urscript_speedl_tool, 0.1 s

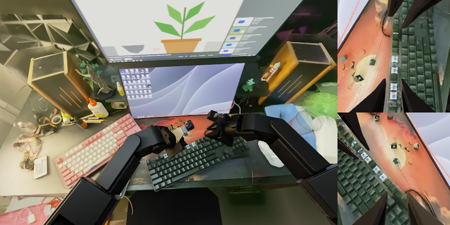R 156 553 238, -58 79 22, 35 0 94, 28. L 52 566 202, 59 78 22, 40 -5 -91, 22. Base. Camera 655, -1 86 51, 100 1 0

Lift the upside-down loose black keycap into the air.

speedl(in_tool([0.103, -0.019, 0.142, 0.00, 0.00, 0.00]), a=5) # right
rq_move(180) # right
speedl(in_tool([-0.017, -0.050, -0.088, -0.17, 0.06, -0.39]), a=5) # left
rq_move(178) # left
set_base([0.000, 0.000, 0.00])
